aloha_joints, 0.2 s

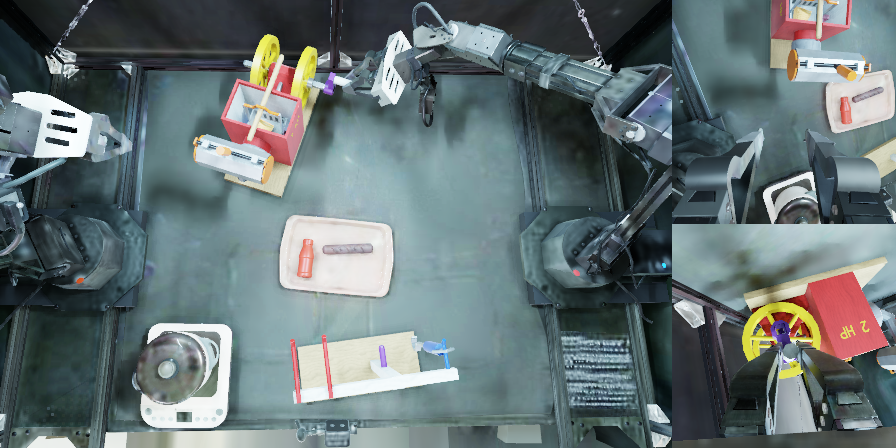R joints -48 20 8 55 39 118, 320 -20 122, 2 71 -70, -92 28 26, 13. L joints 31 -41 19 -2 94 135, 100 301 336, 12 -29 -95, -27 -93 25, 33. Camera -122 33 850, 22 -4 -97, -1 -100 4
[0.547, -0.724, 0.330, -0.037, 1.643, 2.349, 0.53, -0.846, 0.354, 0.147, 0.963, 0.686, 2.057, 0.20]

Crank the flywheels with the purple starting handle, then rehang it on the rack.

[0.547, -0.724, 0.330, -0.037, 1.644, 2.349, 0.54, -0.853, 0.327, 0.192, 0.963, 0.681, 2.047, 0.00]
